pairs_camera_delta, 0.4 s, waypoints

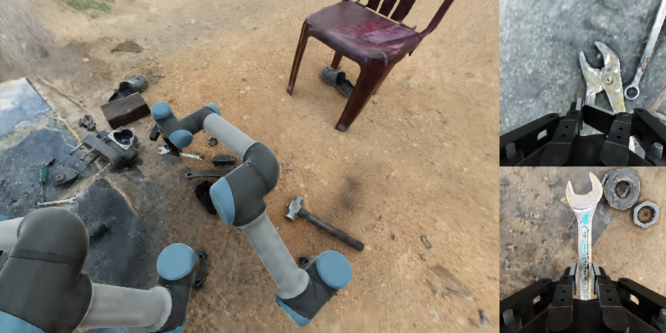R -345 -70 1178, -2 50 86, 20 -84 50, 17. L -831 420 826, -3 50 86, 41 -78 47, 2. Camera 1072, 2 -50 -87

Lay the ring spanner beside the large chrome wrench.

R: position x=-1 y=-1 z=-1 rotation rx=+0.1 ry=+0.0 rz=+0.0 grip=-17 | L: position x=+0 y=+0 z=+0 rotation rx=+0.0 ry=-0.1 rz=+0.1 grip=-1
